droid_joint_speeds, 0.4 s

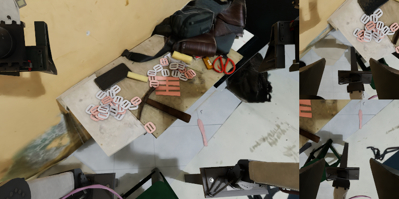R joints -11 85 110 -88 -6 -10, 268 -310 303, 47 2 -88, 1 -100 -1, 87. L joints 11 84 110 -86 5 9, 273 316 307, 50 2 -87, 2 -100 -1, 87. Camera 25 56 619, 44 -5 -89, -5 -100 3

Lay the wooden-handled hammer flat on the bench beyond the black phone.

[0.00, 0.00, 0.00, 0.00, 0.00, 0.00, 0.00, -0.20, -0.21, -0.48, 0.28, 0.28, 0.29, 0.06]
